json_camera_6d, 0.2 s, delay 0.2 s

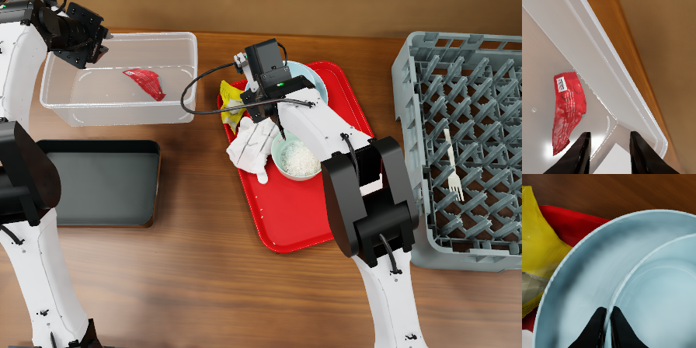R 7 -167 909, -11 -20 97, 88 -47 0, 5. L -313 -266 845, 22 -21 95, 46 -84 -29, 25. Camera 817, 0 -41 -91
{"right": {"position": [0.007, -0.167, 0.909], "rotation": [-0.461, -0.858, -0.227, 0.880, -0.474, 0.002], "gripper": 0.005}, "left": {"position": [-0.313, -0.266, 0.845], "rotation": [-0.859, -0.505, 0.091, 0.462, -0.839, -0.289], "gripper": 0.025}}

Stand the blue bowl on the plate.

{"right": {"position": [0.007, -0.165, 0.910], "rotation": [-0.462, -0.858, -0.224, 0.880, -0.475, 0.003], "gripper": 0.002}, "left": {"position": [-0.313, -0.266, 0.845], "rotation": [-0.858, -0.505, 0.091, 0.463, -0.838, -0.289], "gripper": 0.025}}
